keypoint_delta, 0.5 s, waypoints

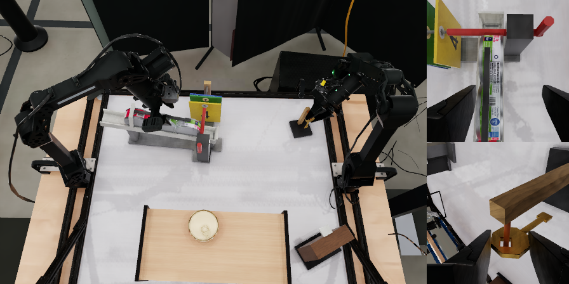R 354 954 510, -64 64 -43, 66 74 11, 30. L -118 810 443, 39 92 -4, -8 -1 -100, 54. Camera 1066, 1 92 40, 100 -1 0

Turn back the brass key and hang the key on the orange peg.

R498500509520523504480478498 L500500500501500504500500495
